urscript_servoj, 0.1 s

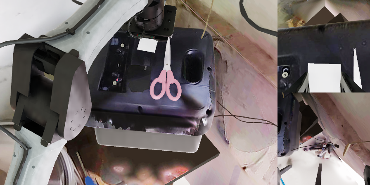R joints -13 76 99 -84 -7 -10, 270 -272 392, 50 0 -87, -1 -100 -1, 98. L joints -31 131 131 -69 -8 -18, 459 -23 226, 37 -6 -93, -20 -98 -2, 39. Camera -117 17 822, 58 -2 -82, -2 -100 1
servoj([-0.2260, 1.3257, 1.7344, -1.4748, -0.1164, -0.1817]) # right
rq_move(0) # right
servoj([-0.5445, 2.2884, 2.2851, -1.2067, -0.1399, -0.3207]) # left
rq_move(155) # left

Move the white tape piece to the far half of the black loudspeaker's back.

servoj([-0.5247, 2.2903, 2.2519, -1.1844, -0.1137, -0.2939]) # left
rq_move(158) # left
